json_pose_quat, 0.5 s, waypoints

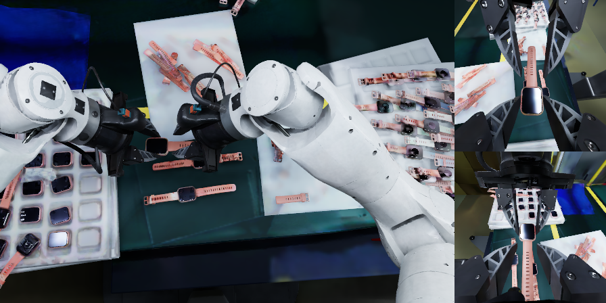R 352 41 228, 1 64 -77, 100 -1 1, 35. L 354 97 208, -1 -57 -82, -100 2 1, 36. Camera 143 4 851, 29 -7 -95, -5 -100 6
{"right": {"position": [0.352, 0.041, 0.228], "rotation": [0.237, -0.666, -0.664, -0.242], "gripper": 0.035}, "left": {"position": [0.354, 0.097, 0.208], "rotation": [0.215, 0.670, -0.679, 0.208], "gripper": 0.036}}

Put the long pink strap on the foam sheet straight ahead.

{"right": {"position": [0.353, 0.046, 0.207], "rotation": [0.236, -0.671, -0.662, -0.238], "gripper": 0.036}, "left": {"gripper": 0.000}}
